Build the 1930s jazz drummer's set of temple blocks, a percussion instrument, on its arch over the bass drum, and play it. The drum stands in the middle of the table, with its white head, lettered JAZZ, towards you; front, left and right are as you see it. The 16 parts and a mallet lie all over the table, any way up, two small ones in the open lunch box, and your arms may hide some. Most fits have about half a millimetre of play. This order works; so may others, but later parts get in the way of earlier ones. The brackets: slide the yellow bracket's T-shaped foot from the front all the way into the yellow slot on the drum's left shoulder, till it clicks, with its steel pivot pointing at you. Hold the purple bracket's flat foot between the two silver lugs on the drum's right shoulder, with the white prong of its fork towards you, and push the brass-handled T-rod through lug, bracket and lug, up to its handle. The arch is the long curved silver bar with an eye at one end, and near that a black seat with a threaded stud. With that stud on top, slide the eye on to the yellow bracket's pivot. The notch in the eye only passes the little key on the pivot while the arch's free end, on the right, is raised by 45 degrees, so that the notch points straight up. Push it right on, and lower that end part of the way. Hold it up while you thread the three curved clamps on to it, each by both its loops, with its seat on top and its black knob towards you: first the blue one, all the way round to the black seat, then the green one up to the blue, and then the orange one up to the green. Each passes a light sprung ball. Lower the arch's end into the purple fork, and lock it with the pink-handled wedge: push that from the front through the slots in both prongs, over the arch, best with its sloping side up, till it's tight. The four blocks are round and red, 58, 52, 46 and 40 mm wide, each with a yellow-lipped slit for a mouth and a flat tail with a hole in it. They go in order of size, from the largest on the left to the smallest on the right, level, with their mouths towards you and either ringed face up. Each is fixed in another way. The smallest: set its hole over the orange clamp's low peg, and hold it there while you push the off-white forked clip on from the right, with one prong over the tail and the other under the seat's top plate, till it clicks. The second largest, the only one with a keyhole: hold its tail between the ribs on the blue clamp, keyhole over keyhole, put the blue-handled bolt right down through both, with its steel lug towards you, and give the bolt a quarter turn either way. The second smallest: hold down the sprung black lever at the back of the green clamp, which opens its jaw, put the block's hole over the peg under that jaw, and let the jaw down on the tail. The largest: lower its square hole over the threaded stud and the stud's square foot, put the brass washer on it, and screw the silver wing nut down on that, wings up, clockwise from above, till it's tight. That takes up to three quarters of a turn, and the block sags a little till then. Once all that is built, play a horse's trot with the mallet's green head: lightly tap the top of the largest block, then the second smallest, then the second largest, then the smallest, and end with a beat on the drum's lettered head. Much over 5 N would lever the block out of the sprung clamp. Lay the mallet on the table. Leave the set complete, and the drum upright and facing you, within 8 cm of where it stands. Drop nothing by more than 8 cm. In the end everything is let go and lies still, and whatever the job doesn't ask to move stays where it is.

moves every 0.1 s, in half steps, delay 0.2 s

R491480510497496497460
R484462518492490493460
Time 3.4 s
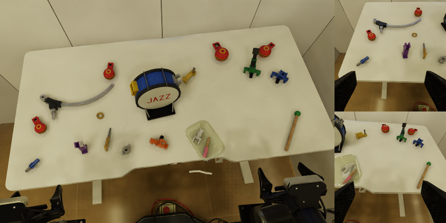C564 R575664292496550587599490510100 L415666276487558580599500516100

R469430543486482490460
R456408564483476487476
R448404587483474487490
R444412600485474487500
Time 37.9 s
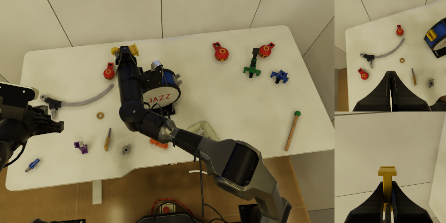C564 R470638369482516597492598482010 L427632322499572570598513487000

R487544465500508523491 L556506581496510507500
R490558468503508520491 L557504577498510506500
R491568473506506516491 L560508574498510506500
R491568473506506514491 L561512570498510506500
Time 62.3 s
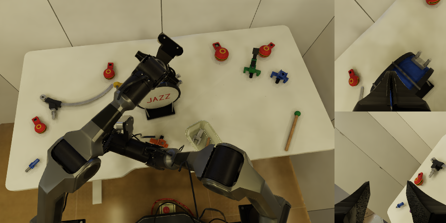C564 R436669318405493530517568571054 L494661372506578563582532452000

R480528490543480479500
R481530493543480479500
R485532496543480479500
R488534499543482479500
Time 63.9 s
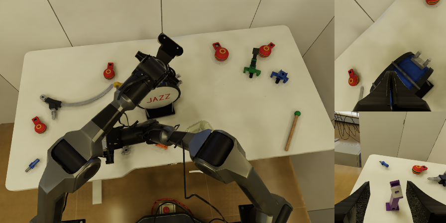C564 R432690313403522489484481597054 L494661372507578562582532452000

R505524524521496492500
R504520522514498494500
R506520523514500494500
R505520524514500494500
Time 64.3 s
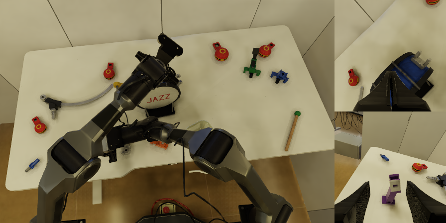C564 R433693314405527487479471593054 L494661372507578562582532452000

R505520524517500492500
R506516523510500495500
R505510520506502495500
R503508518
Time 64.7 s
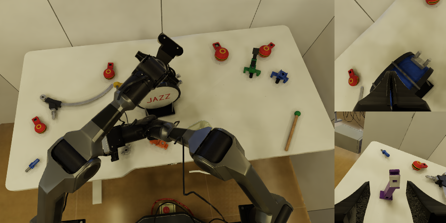C564 R433695315406530486476465591054 L494661372507578562582532452000

R501506517
R501506517
R501506517
R501506517
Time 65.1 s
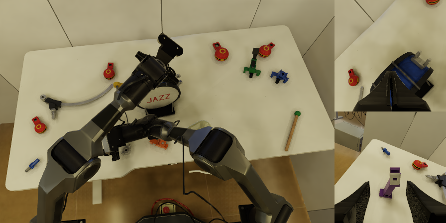C564 R434695315406531486475464590054 L494661372506578562582532452000

R501504517
R501506517
R500504515
R501504513
R501504511
R501504511
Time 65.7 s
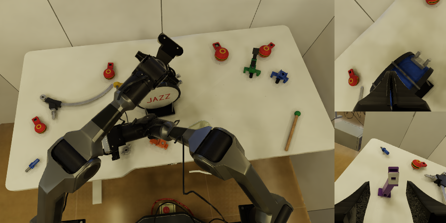C564 R434695316406531487475464590054 L494661372506578562582532452000

R501504511
R501504511
R501504511
R501504511
R502504509
R502502507
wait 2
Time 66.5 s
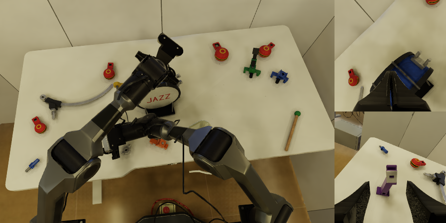C564 R434696317406532488476464590054 L494661372506578562582532452000

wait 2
R490502499
R481504501499500502500
R469508499
R462510495499500502500
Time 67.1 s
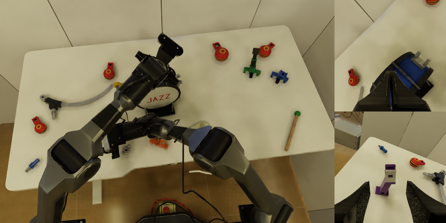C564 R433696318406531488477464590054 L494661372506578562582532452000

R469508491
R471506485
R473506486
R479502488
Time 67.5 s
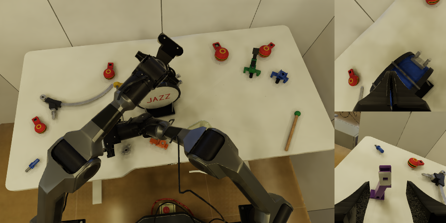C564 R428698319405531489478464591054 L494661372506578562582532452000

R481504488
R481504488
R481504488
R482504489
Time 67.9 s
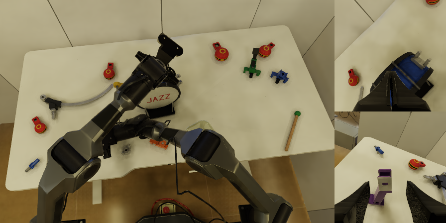C564 R425699318405531489478464591054 L494661372506578562582532452000

R483504487
R482504489
R487502488
R491500489
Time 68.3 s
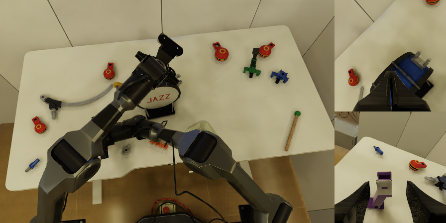C564 R423700318405531489478464591054 L494661372506578562582532452000

R495500490500498500460
R495498490500498500460
R495498490500498500461
R495498490500500500480
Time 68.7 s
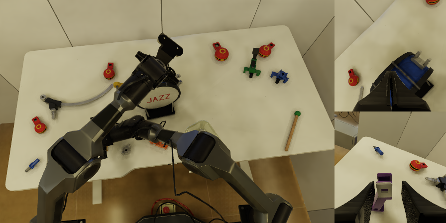C564 R422700318405531489478464591020 L494661372506578562582532452000

R495498490502500501481
R496500491502498501481
R496500491500498500481
R496498491
R496498491
R496498491
R496498491
R496498491
R496498491
R496498491
R497500495
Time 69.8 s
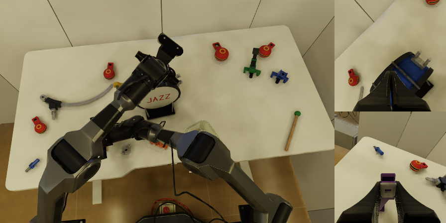C564 R422700317406531489478464591020 L494661372506578562582532452000

hold
hold
hold
R501490502
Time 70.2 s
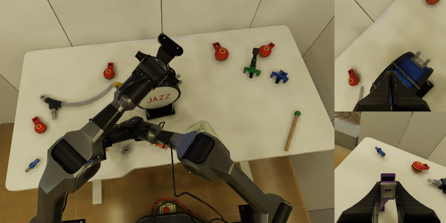C564 R422700317406531488477464591020 L494661372506578562582532452000

R502480501
R506456500
R513432499499502502490
R539430501498506501490
R565442500494510500490
R572460502494510500490
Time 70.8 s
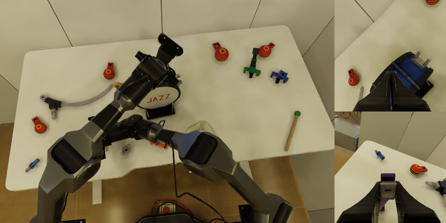C564 R423693316406531488477465591020 L494661372506578562582532452000

R581470509493512502490
R585470508493512504490
R591468503491512504490
R566470502494508505490
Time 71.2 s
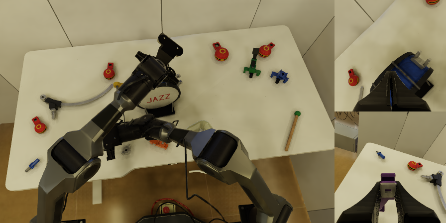C564 R436689316406533493483470594020 L494661372506578562582532452000

R565470504492512506490
R574470505490514505490
R577472506488516507490
R580470517483522508490
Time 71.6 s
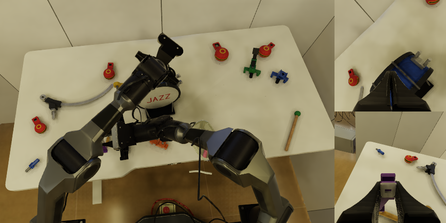C564 R447686316405532498489475596020 L494661372506578562582532452000

R583470524478530510490
R563474520483524510490
R564474523482526511490
R572472525480530511490
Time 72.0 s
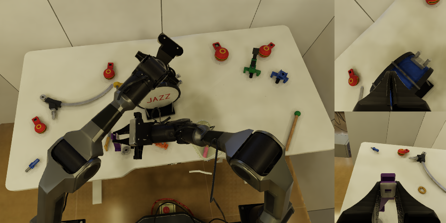C564 R459683319405531508504485599020 L494661372506578562582532452000

R558476521483524510490
R562474524481526509490
R570474524478530510490
R559478519483524510490
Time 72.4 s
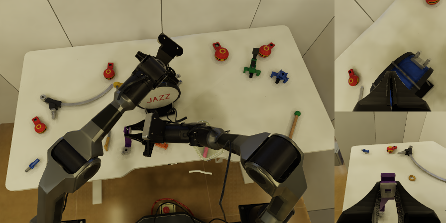C564 R468680323406529519518495598020 L494661372506578562582532452000

R564480523481528509490
R572478525476532510490
R561482520481526509490
R566484523479528507490
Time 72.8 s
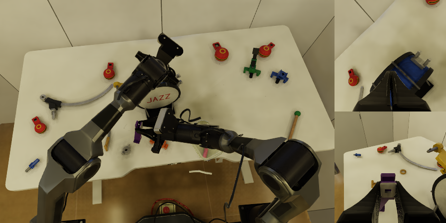C564 R478677326409529530533507594020 L494661372506578562582532452000

R576484526477532506490
R563486520482526505490
R566486523479528507490
R574486524477532508490
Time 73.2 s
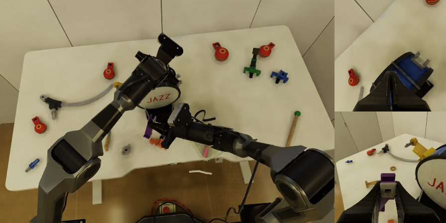C564 R488674330414530540547519586020 L494661372506578562582532452000

R563490518479526507490
R567490519479528507490
R575488522477532506490
R562492516482524503490
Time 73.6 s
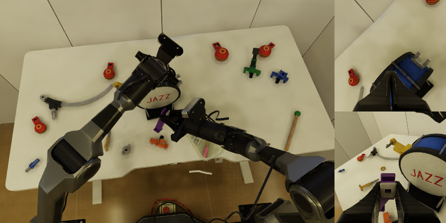C564 R498672335419532550558530576020 L494661372506578562582532452000

R566492517478526504490 L509504490497506497540
R574490519476530504490 L518510480494512492540
R561494513480524503490 L518506482494512492532
R566494515480526505490 L534500468494522486512
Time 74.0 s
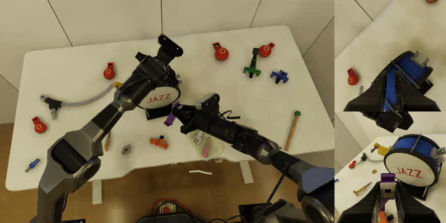C564 R509669339427536558569540561020 L495664370508580560581530450031

R574490517478530504490 L544502455491530481500
R563492514482526505490 L540498462492526483500
R558500521482526503490 L542498456493526479500
R558502531484526504490 L545498446493526475500
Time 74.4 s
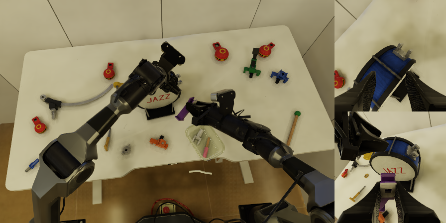C564 R519668342436542564576548544020 L500666363521583552576520438043

R548500528488522505490 L538494455494522477500
R531520538491518504490 L536488456496520476500
R515542548493516502490 L535486452497518474500
R512556558493516502490 L536486448496518472500
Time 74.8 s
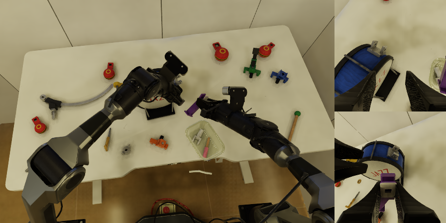C564 R526670346442546568579553531020 L506668354535583543569508428043

R511562562495516503490 L532484447496516470500
R508562560496514505490 L528482446497514468500
R505560562496514505490 L524480446499510466500
R503540547501510504490 L518480466501506475500
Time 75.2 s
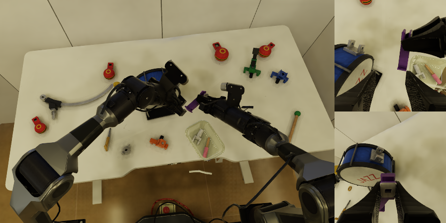C564 R527681355448550569581556520020 L510668344551579535563494422043

R502534542501510504490 L508480459503500470500
R502534544501508504490 L498480443501496461500
R499524533501506502490 L475488441501486459500
R499508518 L456496450502476463500
